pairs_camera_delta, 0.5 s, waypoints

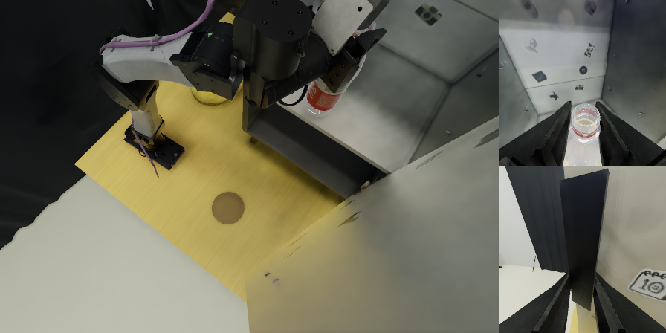R 49 176 337, -88 -46 16, 48 -83 28, 28. L 166 -197 387, 84 -51 21, 55 81 -22, 34. Camera 867, 3 -31 -95

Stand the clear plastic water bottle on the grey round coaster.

R: position x=-1 y=+3 z=-5 rotation rx=+0.6 ry=-1.0 rz=-0.5 grip=-28 | L: position x=-104 y=+78 z=-17 rotation rx=-1.3 ry=+7.6 rz=+20.9 grip=-5
